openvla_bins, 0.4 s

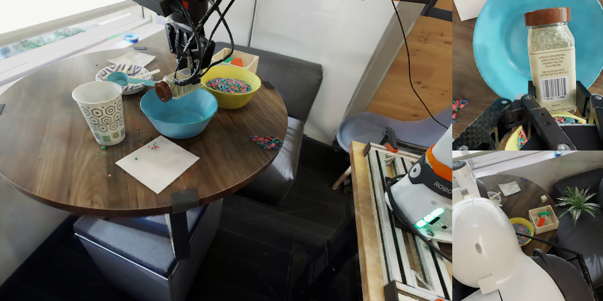R -84 -172 540, -10 74 67, -66 -55 51, 46. Camera 365, 10 -74 -67

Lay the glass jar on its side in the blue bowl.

126 142 138 128 128 128 25
